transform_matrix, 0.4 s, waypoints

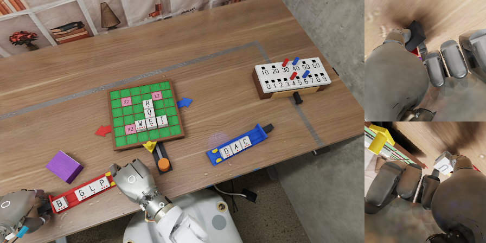R 409 115 32, 50 7 -86, -86 -9 -51, 29, tips -62 -144 230, -60 -183 231, -30 -138 133, -6 -138 135, 8 -150 123. L 393 350 22, 0 0 -100, 99 14 0, 15, tips -60 153 217, -62 179 220, -35 150 122, -17 156 123, 5 158 114. Camera 173 11 783, 41 -15 -90, -35 -94 0
right matrix: 0.110 -0.857 0.504 0.409 -0.994 -0.086 0.070 0.115 -0.016 -0.509 -0.861 0.032; gripper: 0.029; thumb: -0.062 -0.144 0.230; index: -0.060 -0.183 0.231; middle: -0.030 -0.138 0.133; ring: -0.006 -0.138 0.135; little: 0.008 -0.150 0.123
left matrix: -0.143 0.990 -0.003 0.393 0.990 0.143 0.000 0.350 0.000 -0.003 -1.000 0.022; gripper: 0.015; thumb: -0.060 0.153 0.217; index: -0.062 0.179 0.220; middle: -0.035 0.150 0.122; ring: -0.017 0.156 0.123; little: 0.005 0.158 0.114

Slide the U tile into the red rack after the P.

right matrix: 0.109 -0.856 0.505 0.410 -0.994 -0.087 0.068 0.126 -0.015 -0.509 -0.860 0.032; gripper: 0.023
left matrix: -0.144 0.990 -0.003 0.393 0.990 0.144 0.001 0.350 0.001 -0.003 -1.000 0.022; gripper: 0.010
